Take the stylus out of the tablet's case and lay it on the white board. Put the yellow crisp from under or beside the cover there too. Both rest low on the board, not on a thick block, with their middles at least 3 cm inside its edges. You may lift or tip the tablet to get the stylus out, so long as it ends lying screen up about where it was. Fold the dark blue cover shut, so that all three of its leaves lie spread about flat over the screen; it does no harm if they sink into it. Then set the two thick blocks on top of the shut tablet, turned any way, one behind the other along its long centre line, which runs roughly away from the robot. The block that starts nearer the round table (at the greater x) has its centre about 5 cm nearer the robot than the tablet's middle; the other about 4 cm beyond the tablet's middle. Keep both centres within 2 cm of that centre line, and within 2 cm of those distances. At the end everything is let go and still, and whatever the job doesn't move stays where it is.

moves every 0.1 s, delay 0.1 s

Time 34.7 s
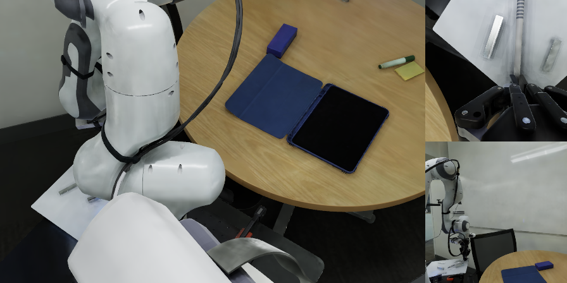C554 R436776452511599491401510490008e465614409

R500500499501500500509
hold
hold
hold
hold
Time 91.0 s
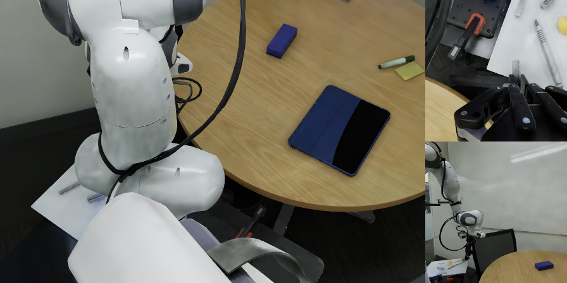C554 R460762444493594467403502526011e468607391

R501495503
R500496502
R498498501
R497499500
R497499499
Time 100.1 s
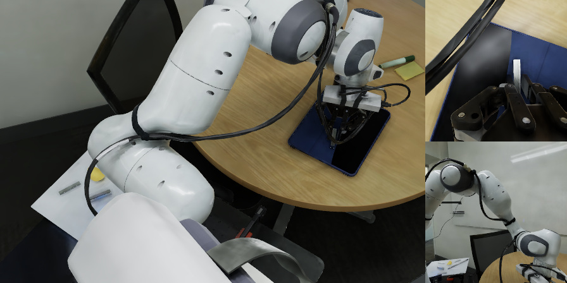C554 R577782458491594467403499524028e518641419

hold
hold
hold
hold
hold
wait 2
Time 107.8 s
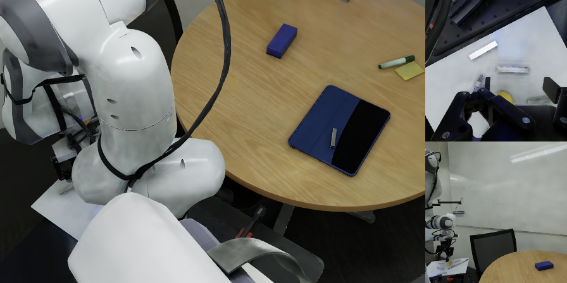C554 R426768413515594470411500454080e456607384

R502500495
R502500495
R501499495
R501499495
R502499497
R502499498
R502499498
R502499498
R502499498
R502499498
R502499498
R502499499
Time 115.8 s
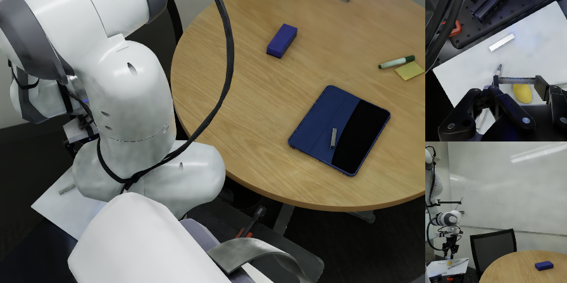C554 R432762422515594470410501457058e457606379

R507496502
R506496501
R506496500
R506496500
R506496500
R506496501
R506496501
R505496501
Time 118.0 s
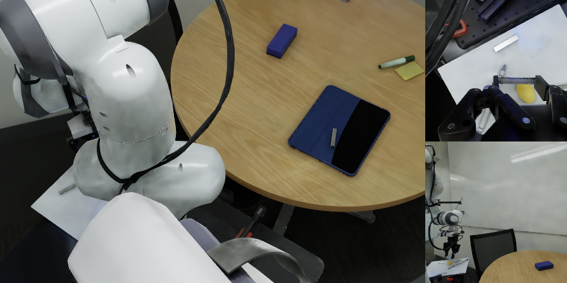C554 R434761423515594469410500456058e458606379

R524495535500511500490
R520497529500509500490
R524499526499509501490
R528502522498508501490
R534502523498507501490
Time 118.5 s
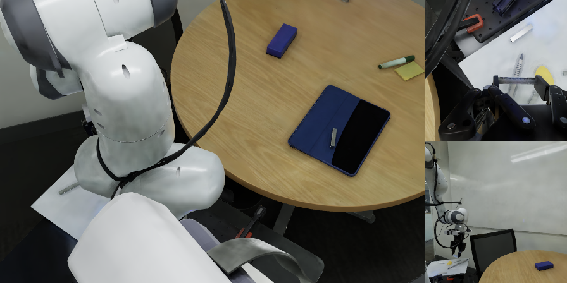C554 R443759434512594469406501466058e460606381

R526503518498505501490
R528504517498505501490
R531504516498505501490
R537504518499505501490
R529505514499504501490
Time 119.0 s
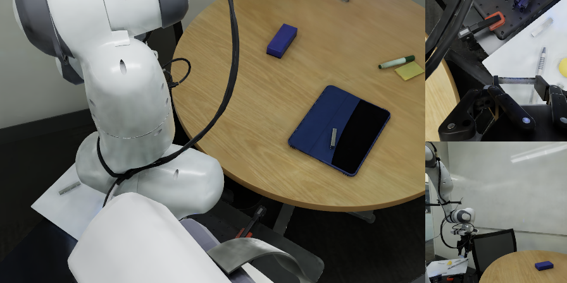C554 R455758440511594468404501471058e463606385

R531505514498503501490
R532505515498503501490
R538505517498504501490
R530505514499503502490
R531506514499503502490
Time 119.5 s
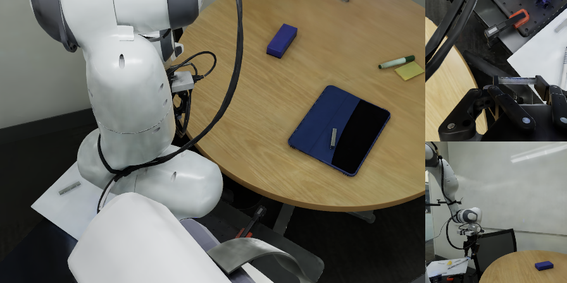C554 R470757446509594468403501477058e468606388

R533506515499503502490
R538506518499504501490
R530506514498503501490
R532507514498503501490
R534508515498503501490
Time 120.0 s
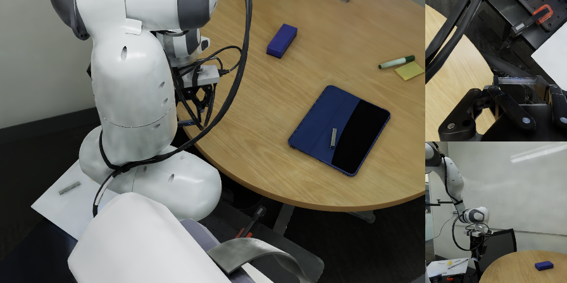C554 R483757451507594467402501481058e473607392

R539508517499503501490
R531508514499503501490
R533509513499503501490
R535509513499503501490
R540509515499503501490
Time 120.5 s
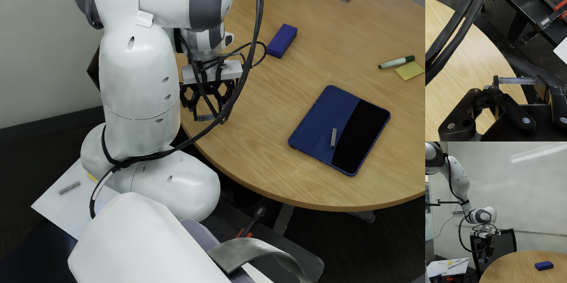C554 R496757455506594467401501485058e478609396

R531509512
R533511512499502501490
R535512512498503501490
R541512514499503501490
R533511512
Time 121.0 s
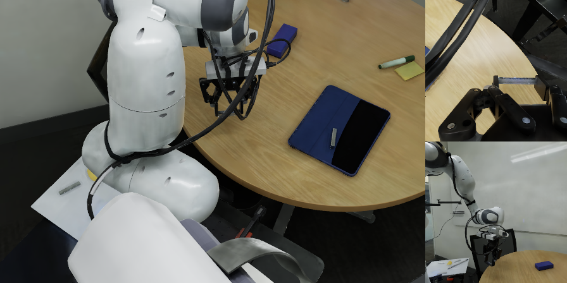C554 R508757459505594467401501489058e483611399

R535512511499502501490
R537513511498502501490
R542513512499503501490
R533512511
R535513511
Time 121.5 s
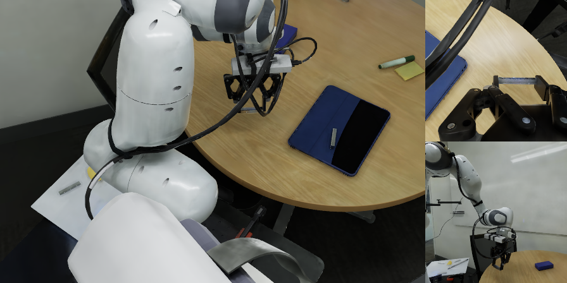C554 R524759462502594467400500493058e490614404

R537514511499502500490
R542514512498502500490
R533513510
R536514511499502500490
R538515512499502500490
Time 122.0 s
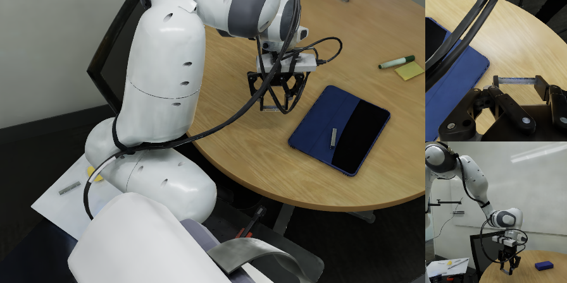C554 R537760464501594467400500496058e496618407

R543515512499502500490
R534514510
R536515511499502501490
R538515512499502501490
R543515514499503500490
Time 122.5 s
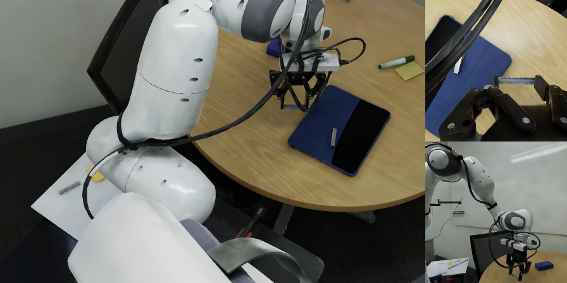C554 R552761467500594466400500500058e503623411

R534514512
R535515513
R537516513499502501490
R543516515
R534515513499502501490
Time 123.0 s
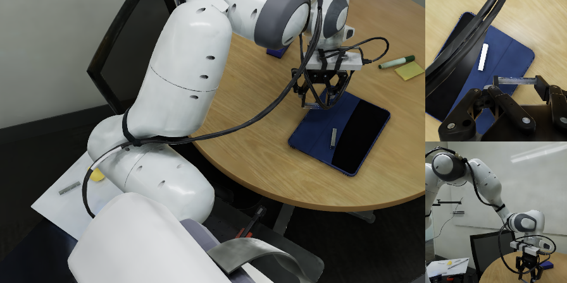C554 R565762469499594466400500503058e509628414

R536518514499502501490
R537519515500503501490
R539520517
R539527517
R534533517500502501490
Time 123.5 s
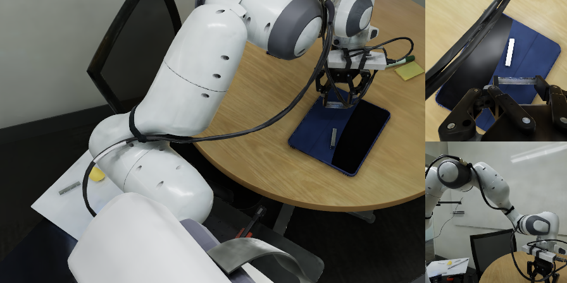C554 R581765471499594466400501506058e516638417

R525534516
R517535516
R512533516
R509530514
R506527512
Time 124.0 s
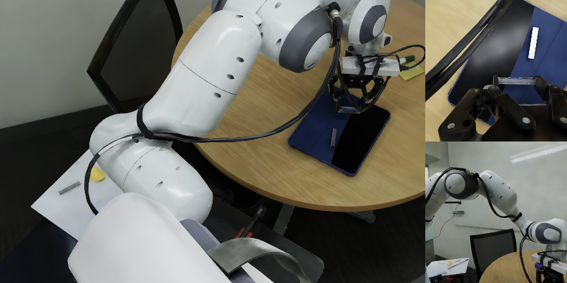C554 R589773474498594466400501508058e522647420

R503524510
R500522509
R499518508
R498518508
R498518508
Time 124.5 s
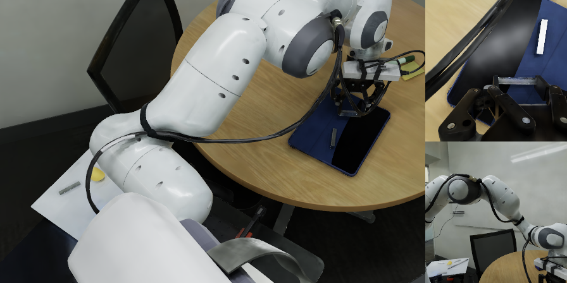C554 R590777474498594465400500508058e523652422

R498520508
R498519508
R498517508
R498515508
R498513508
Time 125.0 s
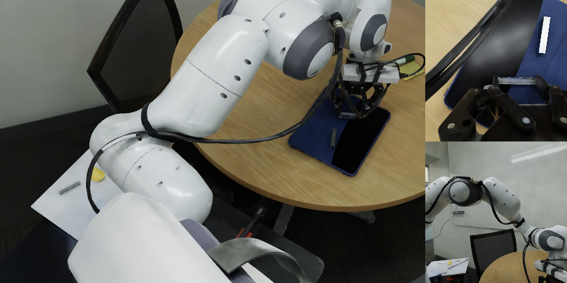C554 R590780474497594465400500508058e524653422

R498512508
R498511508
R498511508
R498511508
R498510508
R498509507
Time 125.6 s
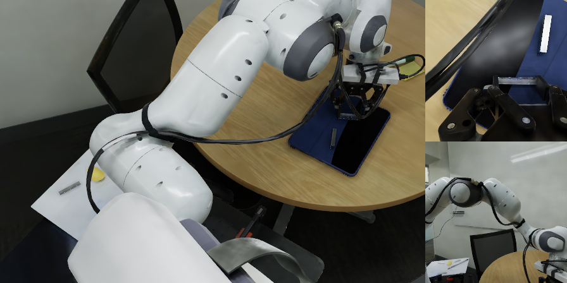C554 R590780474497594465400500508058e524654423

R498508507
R497508507
R498507507
R498507507
R497507507
R497508507
R497508507
R497508507
R497508507
R497509508
R497509508
R498508507
R500506506
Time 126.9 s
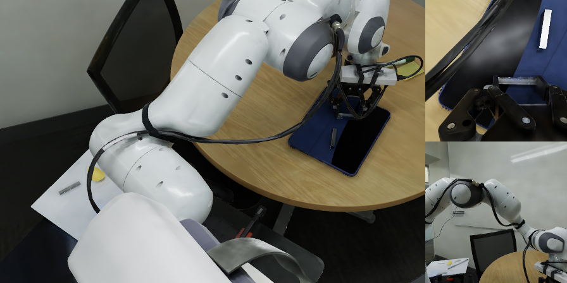C554 R589782476497594466400499508058e524655423

R501504504
R501503503
R501503503
R501503503
R500503503
R500503502
R500503502
R500503502
R500503502
R500503502
R500503502
R500503502
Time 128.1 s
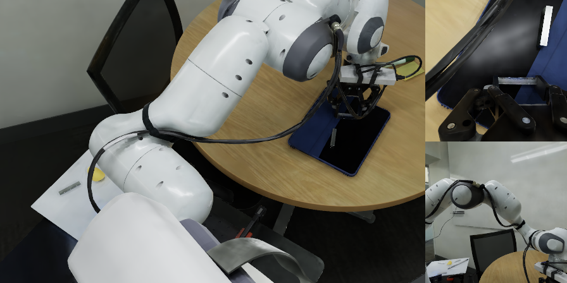C554 R589783476497594466400500508058e524656424

R500503502
R500503502
R500503501
R500503500
R500503500
R500503500
R500501500
R500499500
R500499500500500500518
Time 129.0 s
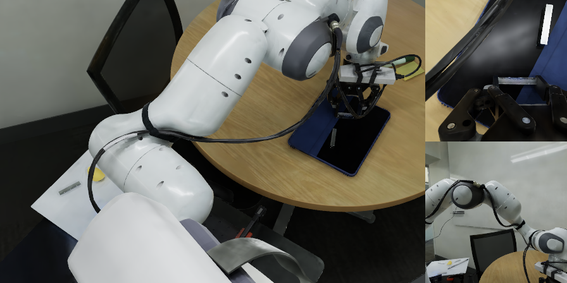C554 R589783477497594466400500508058e523656424

R500499500500500500518
R500499500500500500518
R500499500500500500512
R500498499
R500497499
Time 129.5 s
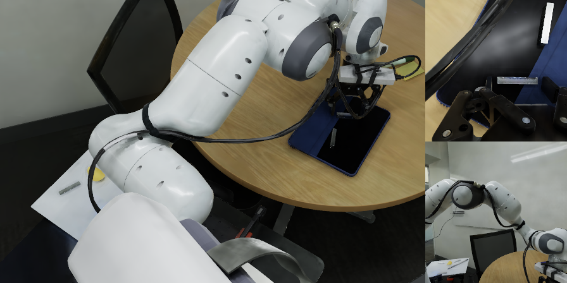C554 R589783477497594466400500508076e523656424

R500497499
R500497499
R500497499
R500497499
R500497499
R499497499
R499484499
R499471498
R496458496
R492449493
R486446488
R479446483
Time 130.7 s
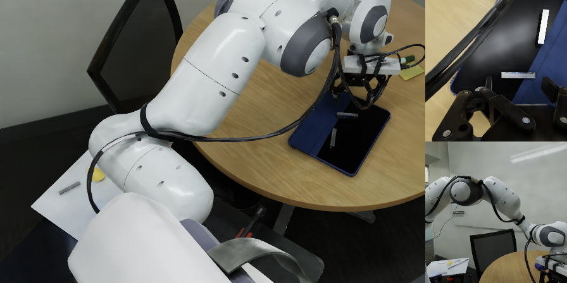C554 R591772479499594467400502508076e521650423

R474451480
R472455479
R473463480499499503500
R474469482
R479480485
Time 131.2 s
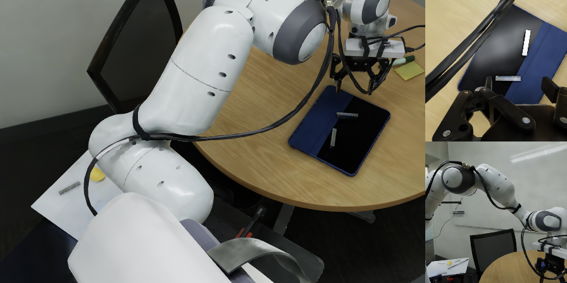C554 R588757475499594467400501508076e517640419

R482488487
R485494489
R487497490
R488497492
R489497493
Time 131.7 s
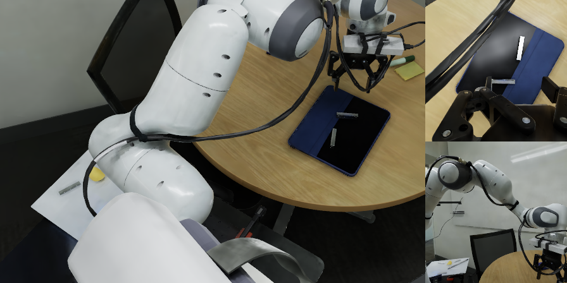C554 R585755474498594466400501508076e516637417

R490496494
R492496494
R493496495
R494497495
R494497495
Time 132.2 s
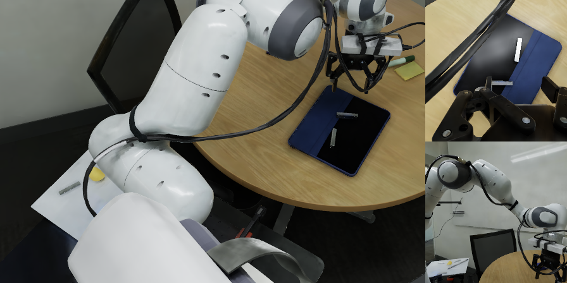C554 R585755473498594466400500508076e515636417

R494497495
R494497495
R494497496
R494497496
R495497496
R496497496
R496497496
R497498497
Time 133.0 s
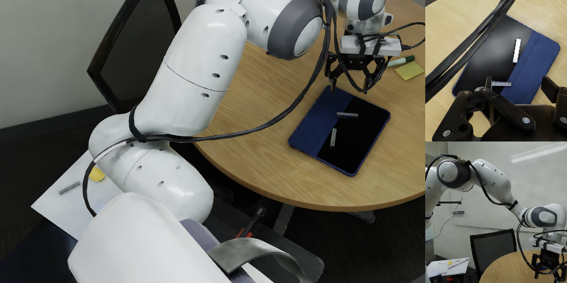C554 R584754473497594466400500507076e515635416

R498498498
R499499499
hold
hold
hold
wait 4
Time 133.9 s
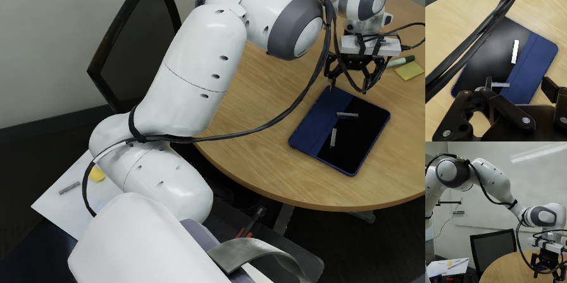C554 R583754472497594466400499508076e515635416

hold
hold
hold
hold
hold
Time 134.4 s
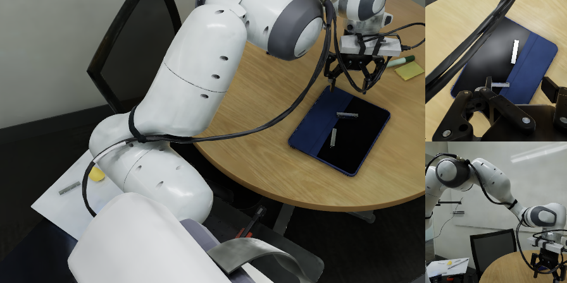C554 R583754472497594466400499508076e515635415

done
